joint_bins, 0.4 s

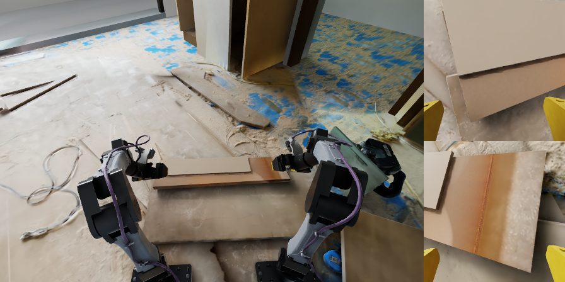R joints -25 103 76 -54 -30 -26, 362 -284 100, 33 39 -86, 14 -92 -37, 93. L joints 21 101 71 -49 29 24, 359 266 102, 33 -39 -86, -15 -92 36, 92. Camera -111 19 812, 67 0 -74, -4 -100 -3

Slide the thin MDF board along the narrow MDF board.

135 167 169 128 129 135 255 116 161 159 137 126 113 255
